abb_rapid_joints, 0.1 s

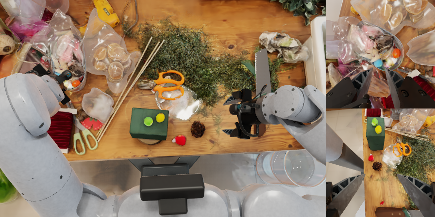R joints -1 9 -5 -136 37 35 59, 243 -183 191, 7 49 -87, 99 -14 0, 77. L joints 130 79 -70 -120 -104 -8 9, 405 361 127, 47 16 -87, -71 -52 -48, 29. Camera 100 14 1074, 20 -1 -98, -5 -100 0
T_ROB_R: MoveAbsJ [-1.5,9.1,-4.9,-135.8,37.5,34.6,59.2], vmax, fine, tool0;
T_ROB_R: g_MoveTo 76.8;
T_ROB_L: MoveAbsJ [130.0,79.3,-70.5,-120.0,-103.5,-8.1,9.4], vmax, fine, tool0;
T_ROB_L: g_MoveTo 29.1;

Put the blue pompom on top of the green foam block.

T_ROB_R: g_MoveTo 76.7;
T_ROB_L: MoveAbsJ [131.3,78.4,-70.3,-119.0,-102.7,-9.1,10.0], vmax, fine, tool0;
T_ROB_L: g_MoveTo 28.7;
